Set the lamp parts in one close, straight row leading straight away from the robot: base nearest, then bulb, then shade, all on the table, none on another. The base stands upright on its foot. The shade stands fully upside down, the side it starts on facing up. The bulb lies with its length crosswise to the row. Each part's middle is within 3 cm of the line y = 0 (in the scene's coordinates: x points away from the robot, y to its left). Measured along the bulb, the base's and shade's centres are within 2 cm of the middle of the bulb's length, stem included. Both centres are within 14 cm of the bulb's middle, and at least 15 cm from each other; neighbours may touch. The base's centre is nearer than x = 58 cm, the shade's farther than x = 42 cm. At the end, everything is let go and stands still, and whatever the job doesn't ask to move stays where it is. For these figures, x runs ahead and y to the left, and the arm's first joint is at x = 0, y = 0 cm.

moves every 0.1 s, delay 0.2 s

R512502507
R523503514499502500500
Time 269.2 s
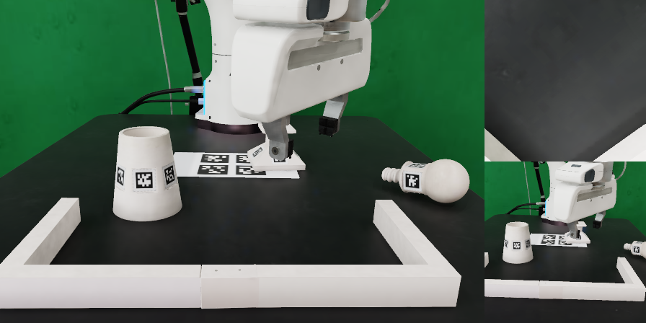C518 R516531361500600507561494579080e500405448

R531503519498503500500
R528502518
R525503516499502500500
R526503516498502500500
R527503518498502501500
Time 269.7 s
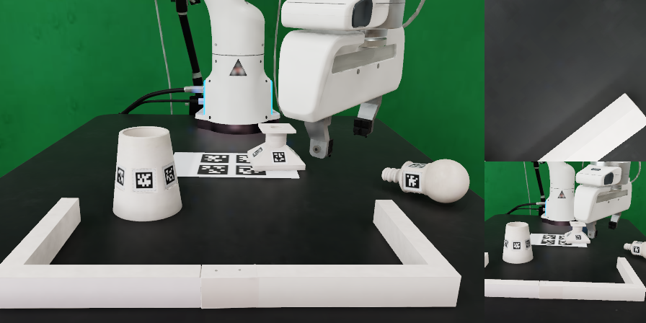C518 R530533369501600506564495576080e504404450

R527502518
R527503516499502500500
R527503516498502500500
R526503517498502500500
R527502517498502500500
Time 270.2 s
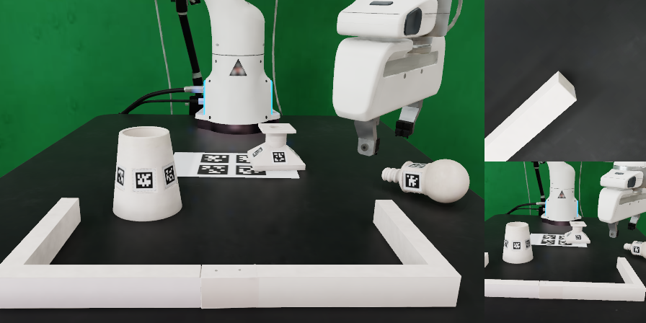C518 R544535378501600504567497574080e509403452

R527502516499502500500
R526503517499502501500
R525503515498502501500
R521503512
R515503509499501500500
